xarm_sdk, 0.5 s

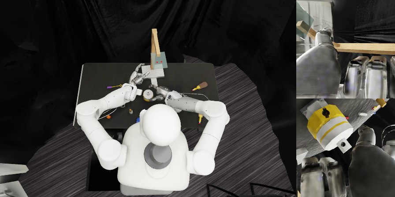R 471 51 103, -8 70 -71, -99 -10 1, 94, tips -56 -49 201, -55 -159 199, -17 -80 100, 3 -81 93, 21 -87 83. L 586 96 268, 46 -86 21, 84 35 -42, 95, tips -49 52 199, -52 164 197, -13 80 100, 8 81 93, 26 87 83. Camera 1 43 1275, 35 2 -94, 9 -100 1
right.set_servo_cartesian([470.6, 51.0, 103.4, 179.2, 44.6, -84.6])
right.set_gripper_position(850)
right.move_thumb(-55.6, -48.7, 200.9)
right.move_index(-54.8, -159.3, 199.0)
right.move_middle(-17.1, -79.9, 99.7)
right.move_ring(3.0, -81.3, 93.4)
right.move_little(21.4, -86.8, 82.8)
left.set_servo_cartesian([586.3, 95.6, 267.8, -63.9, 62.1, -128.3])
left.set_gripper_position(850)
left.move_thumb(-49.2, 51.8, 199.3)
left.move_index(-51.5, 164.3, 197.2)
left.move_middle(-12.5, 79.8, 100.3)
left.move_ring(7.5, 81.2, 93.4)
left.move_little(25.6, 87.1, 82.5)

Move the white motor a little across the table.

right.set_servo_cartesian([470.8, 62.6, 81.9, 179.9, 44.7, -83.8])
